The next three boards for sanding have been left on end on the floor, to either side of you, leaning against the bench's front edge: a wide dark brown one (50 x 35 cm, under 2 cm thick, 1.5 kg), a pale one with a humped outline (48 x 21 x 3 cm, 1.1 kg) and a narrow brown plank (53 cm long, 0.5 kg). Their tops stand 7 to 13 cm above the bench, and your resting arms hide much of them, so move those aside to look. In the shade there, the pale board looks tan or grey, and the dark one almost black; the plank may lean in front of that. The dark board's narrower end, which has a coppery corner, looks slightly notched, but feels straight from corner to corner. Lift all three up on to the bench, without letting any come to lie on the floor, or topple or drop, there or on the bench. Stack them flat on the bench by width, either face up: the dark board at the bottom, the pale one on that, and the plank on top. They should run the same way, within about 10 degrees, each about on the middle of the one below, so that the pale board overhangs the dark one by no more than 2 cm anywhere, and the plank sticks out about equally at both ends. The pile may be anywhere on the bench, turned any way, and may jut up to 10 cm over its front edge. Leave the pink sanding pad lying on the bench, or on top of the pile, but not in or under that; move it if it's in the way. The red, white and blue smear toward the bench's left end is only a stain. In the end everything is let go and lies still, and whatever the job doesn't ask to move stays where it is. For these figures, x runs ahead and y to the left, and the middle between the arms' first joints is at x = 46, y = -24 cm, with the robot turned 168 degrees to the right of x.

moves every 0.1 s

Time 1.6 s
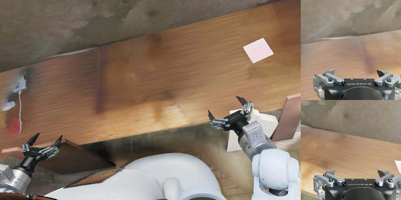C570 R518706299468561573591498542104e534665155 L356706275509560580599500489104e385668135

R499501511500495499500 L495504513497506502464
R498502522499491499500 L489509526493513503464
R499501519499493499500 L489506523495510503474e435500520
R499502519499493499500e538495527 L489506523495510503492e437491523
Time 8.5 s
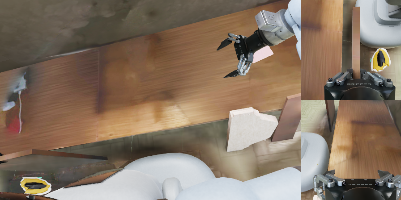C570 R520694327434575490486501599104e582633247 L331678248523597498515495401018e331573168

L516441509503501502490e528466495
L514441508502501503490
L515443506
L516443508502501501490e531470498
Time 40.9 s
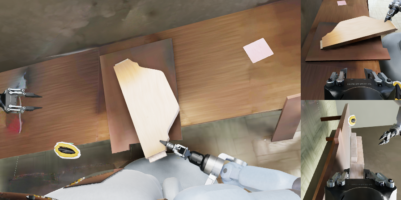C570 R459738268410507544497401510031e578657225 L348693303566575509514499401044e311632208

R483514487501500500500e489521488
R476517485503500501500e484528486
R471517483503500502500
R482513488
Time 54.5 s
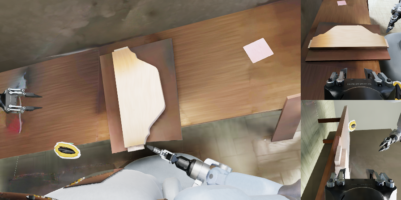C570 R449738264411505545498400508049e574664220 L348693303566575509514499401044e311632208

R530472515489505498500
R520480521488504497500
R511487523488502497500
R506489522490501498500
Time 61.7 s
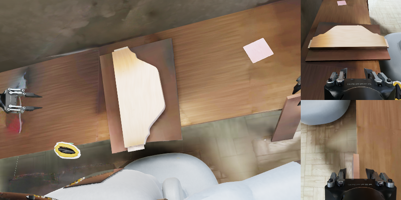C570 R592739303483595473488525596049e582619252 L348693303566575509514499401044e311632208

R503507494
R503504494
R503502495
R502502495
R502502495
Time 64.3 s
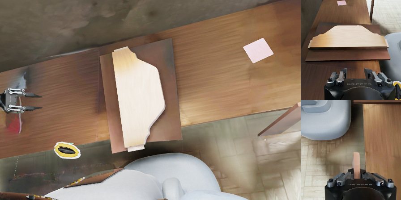C570 R581693286471595490487506599013e586604208 L348693303566575509514499401044e311632208

R479450486504499502490
R475452486503499501490
R472453486503500500490e484460476
R469454487503499499490
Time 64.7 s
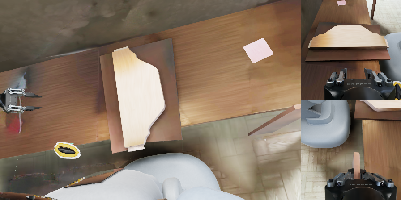C570 R570673280469595494487502599013e580588198 L348693303566575509514499401044e311632208

R469455487504499499490
R468455486504499499490e476463476
R469455486503499499490e472459477
R469456487503499499490
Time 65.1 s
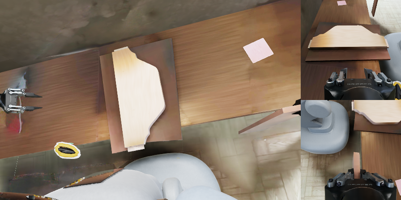C570 R558657276469595498487498599013e572576190 L348693303566575509514499401044e311632208

R469456487503499499490
R469457487504499499490e461461478
R469459488504498499490e455461479
R466466491506495500490
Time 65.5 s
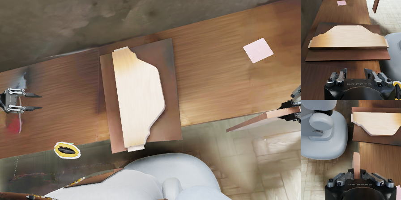C570 R542638270468595502485492598013e556561181 L348693303566575509514499401044e311632208

R462473494508492500490
R462481498508489501490e479490486
R464487502508488502490e478486492
R472492503507491501490
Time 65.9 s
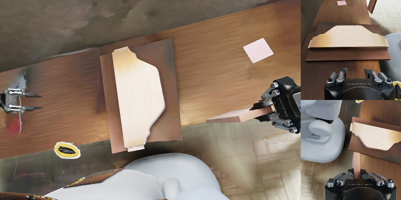C570 R528631270464593507471481594013e550558177 L348693303566575509514499401044e311632208

R473493509507491501490
R471491516507489502490e500493510
R472492516506490502490e500491513
R478494520504492501490
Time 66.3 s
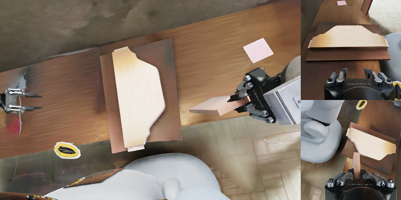C570 R517628276461592509459473587013e550556181 L348693303566575509514499401044e311632208

R478494526505491502490
R476492530505490503490
R486494519503494501490
R486495519503495501490
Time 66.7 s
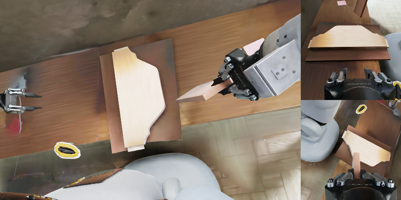C570 R510627285458590508450469581013e555554192 L348693303566575509514499401044e311632208

R481494525505492502490
R475493531505491503490e516502536
R485495520503495501490e513504524
R483497519503496502490
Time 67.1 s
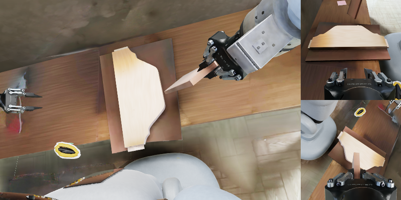C570 R504626294455589508443465574013e560554203 L348693303566575509514499401044e311632208

R477498524504495502490
R471499527504493503490
R483499517503496502490e508505522
R481500516503497502490e509507521
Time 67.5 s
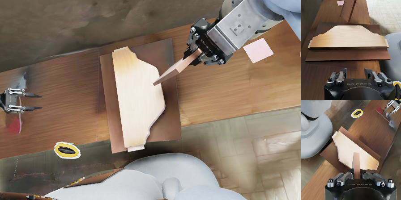C570 R496627303452587508440461569013e561553214 L348693303566575509514499401044e311632208

R474502520503496502490
R468502523503496503490
R481501515502498502490e503504521
R480502515503498502490e505507521
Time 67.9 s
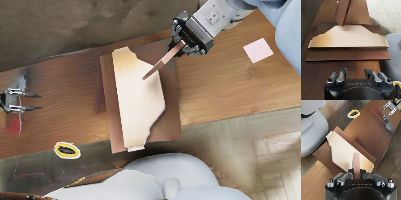C570 R487629310450586508438458566013e562554224 L348693303566575509514499401044e311632208

R473503520504497502490
R467503522503496503490
R481501514502497502490e498502520
R482506513504497503490e505510518
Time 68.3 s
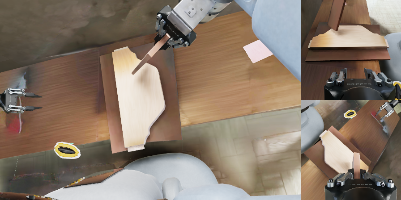C570 R478632317447584508436454562013e561554234 L348693303566575509514499401044e311632208

R476512517506497505490
R480507510503498504490
R497514496504498505490
R507523491507498507490e538541489
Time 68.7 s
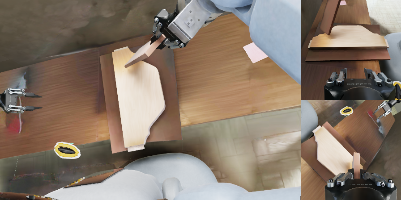C570 R476639320442581513438446557013e565560236 L348693303566575509514499401044e311632208

R504518490504499507490e534539491
R504515487504499506490
R510515487507499507490
R513521483506499508490
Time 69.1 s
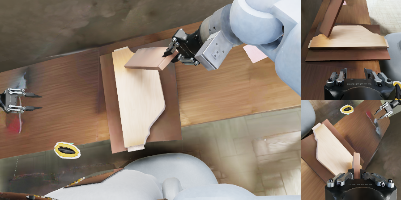C570 R482649315436575517442438553013e579579229 L348693303566575509514499401044e311632208

R504509488504499506490e522546483
R504507489504500506490e514534479
R511514488507500506490
R514521484506500507490
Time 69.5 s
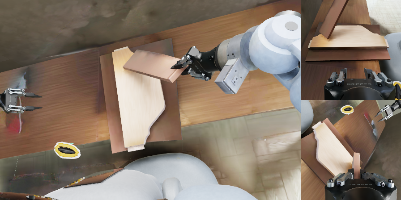C570 R486657310431569522446431548013e584590219 L348693303566575509514499401044e311632208

R508510489504500505490
R509513490503500504490
R510517489506500507490
R514523485505500507490
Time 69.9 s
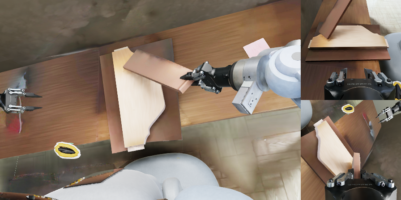C570 R491666305427563526451425544013e582586210 L348693303566575509514499401044e311632208

R507512489503500505490
R506512491503500506490
R510519489506500507490
R512523488505501507490
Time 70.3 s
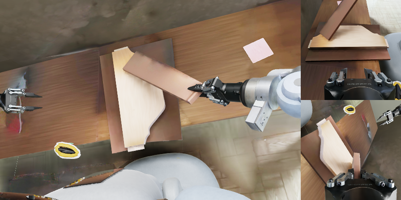C570 R496676300422556529456419539013e582586207 L348693303566575509514499401044e311632208

R507512494503501505490
R505509496502501504490
R505511495503500504490
R505511495503500504490
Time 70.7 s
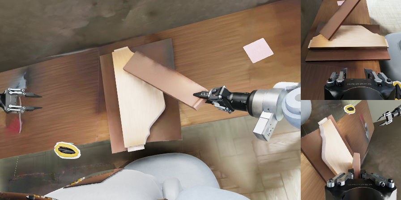C570 R499682297420551531460416536013e582588206 L348693303566575509514499401044e311632208

R504508497503500503490e500496507
R502505498502500503490e499494509
R501504498501500503490
R501503498
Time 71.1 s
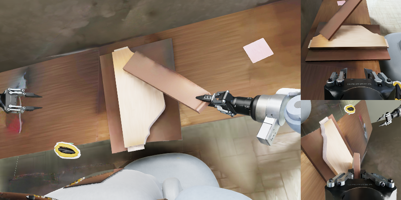C570 R500686296418548532463414534013e583587209 L348693303566575509514499401044e311632208

R500502498502500502490
R500502498
R500501499e499494507
R501501499501500502490e498493509
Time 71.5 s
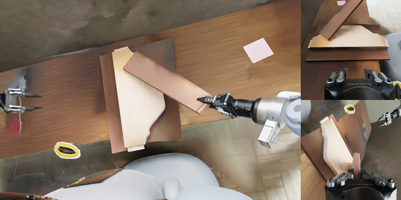C570 R501688295418547533464413533013e583587210 L348693303566575509514499401044e311632208

hold
R499498500
R498497500
R498497500
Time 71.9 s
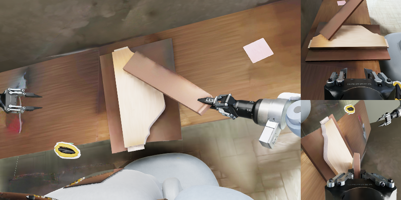C570 R502688295418546533464413533013e583587212 L348693303566575509514499401044e311632208

R498497500
R498497500
R498497500
R499497501
R499498501
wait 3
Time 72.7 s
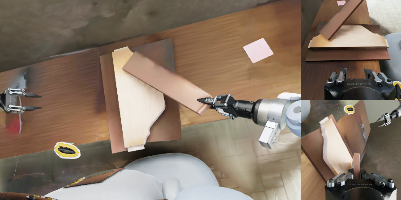C570 R501688295417546533465412533013e583586212 L348693303566575509514499401044e311632208

R503510498502500502509
R506520495504500503500
R508530490503501504500
R508533487503501505509
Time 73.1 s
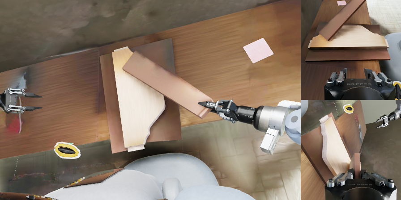C570 R502694293415538536471408526015e584592216 L348693303566575509514499401044e311632208

R501534481502500506500e505519525
R496533476501500505500e504521525
R495529476500500504500
R492526476501500504500
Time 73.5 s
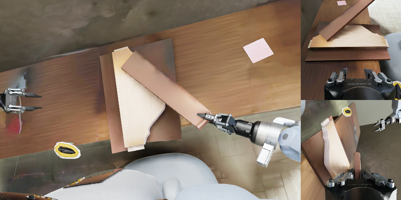C570 R499704286412528538479405522015e586600224 L348693303566575509514499401044e311632208

R488527474501499504500
R484527471500499504500
R483527474501500503500
R481526474501499503500
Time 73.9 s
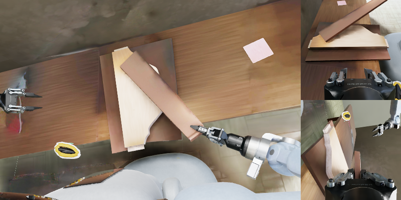C570 R493711278410521539485403519015e587610230 L348693303566575509514499401044e311632208

R480525474501499503500
R489518483
R487518484500499501500
R481521482502500502500
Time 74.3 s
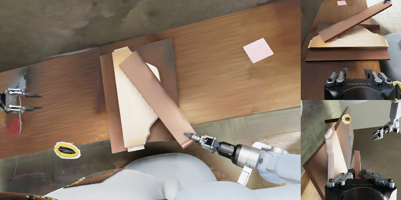C570 R486718272409516539489402515015e587620234 L348693303566575509514499401044e311632208

R474524477501500503500
R486517484
R485516487501499500500
R478520485502500501500
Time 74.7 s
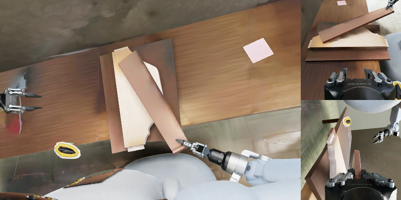C570 R476725267409510541494401512015e585633237 L348693303566575509514499401044e311632208

R471523481502499502500
R484516487e495523497
R484515490501500500500e494522495
R476520490502501500500
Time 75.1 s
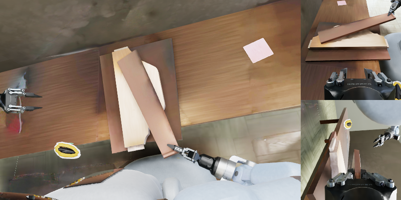C570 R469729264409507541496400509015e582644238 L348693303566575509514499401044e311632208

R468522487502500501500
R483515492
R482515495501500500500
R474518496502500500500
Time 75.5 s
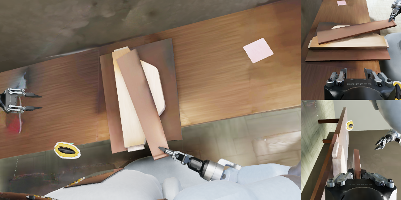C570 R457735262409503542499400505015e576656238 L348693303566575509514499401044e311632208

R469518494502500500500
R482514495
R485512497501500499500e491516494
R484512499502500499500e490516493
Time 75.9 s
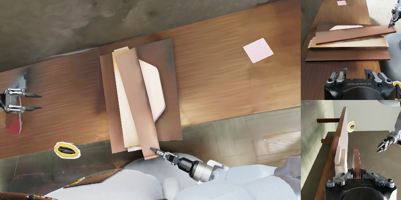C570 R449739262410502543500400503015e572664238 L348693303566575509514499401044e311632208

R484511499
R488510498501500499500
R490509498
R492508498
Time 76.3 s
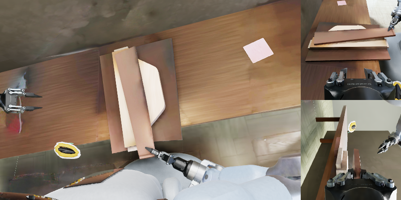C570 R443741263410500544500400501015e568669237 L348693303566575509514499401044e311632208

R494507498
R494507498501500499500
R494506498
R494506497
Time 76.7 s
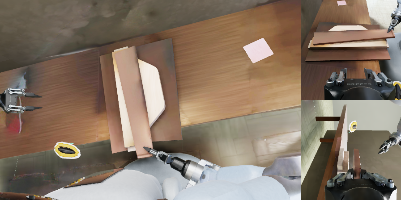C570 R441742263410499544500400500015e566671237 L348693303566575509514499401044e311632208

R495506497
R496506497
R498505497
R499504497
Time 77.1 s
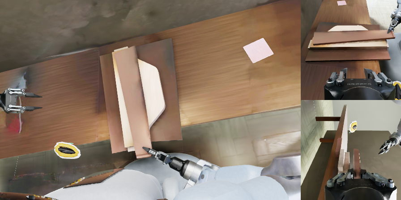C570 R440743263410499544501400500015e566672237 L348693303566575509514499401044e311632208

R499504497
R499504497
R499503498
R499502498
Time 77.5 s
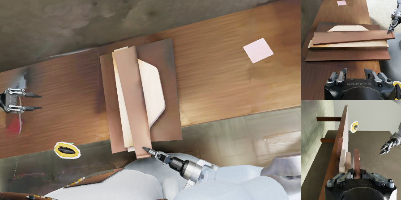C570 R440744263410500544500400500015e566672237 L348693303566575509514499401044e311632208

R500501498
hold
hold
R500500499500500500490
hold
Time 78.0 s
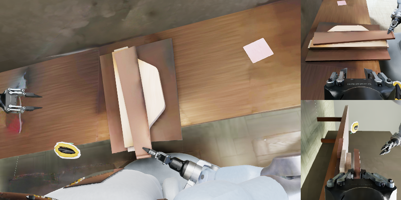C570 R440744263410501544499400500014e566672237 L348693303566575509514499401044e311632208

R500500500500500501486
R500500500500500501486
R500499500500500500486
hold
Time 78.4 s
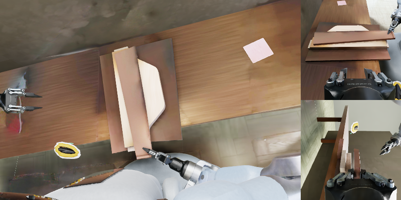C570 R440744262410500544500400500014e565673237 L348693303566575509514499401044e311632208

hold
R502500501500504500490
R505500502500507500490
R503498501500505501490
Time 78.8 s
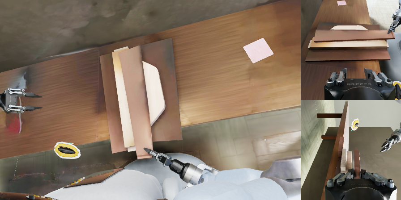C570 R441745262412501548499400500014e565673235 L348693303566575509514499401044e311632208

R500498502
R499498503
R500499503
R500499502
R500499502
R500498502
R500498502
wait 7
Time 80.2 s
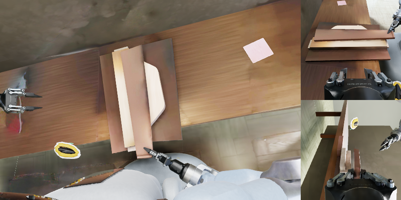C570 R441744263413500549500400500014e565673235 L348693303566575509514499401044e311632208

R500503500500500500518
R500506500500500500518
R500508499500500499515
R501507498499500499505
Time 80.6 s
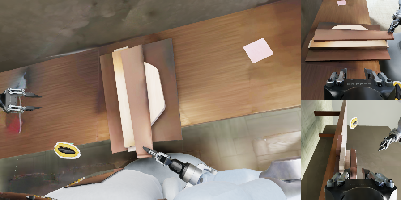C570 R441744263413498550501400498030e565674235 L348693303566575509514499401044e311632208

R503507483498496498500
R505507468498493498500
R505507472497494498500
R505507471497494499500e505497491
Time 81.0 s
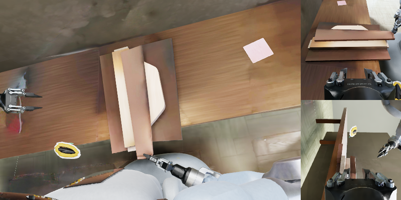C570 R441743255410498543501400498031e566673234 L348693303566575509514499401044e311632208

R506507465497492498500e506496490
R506509472497494498500
R502503487498498498500
R500498493
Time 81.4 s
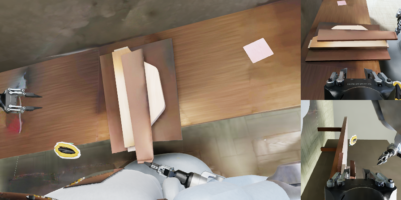C570 R442743248407499537500400499031e568671232 L348693303566575509514499401044e311632208

R500495494
R500495495
R499499501
R499503506
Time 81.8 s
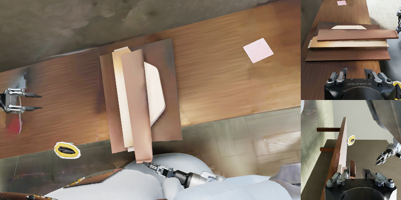C570 R442740248407499537500400500031e569669233 L348693303566575509514499401044e311632208

R498505514498501499500
R498505518
R497505517499502499500e499502497
R498504509e499502495
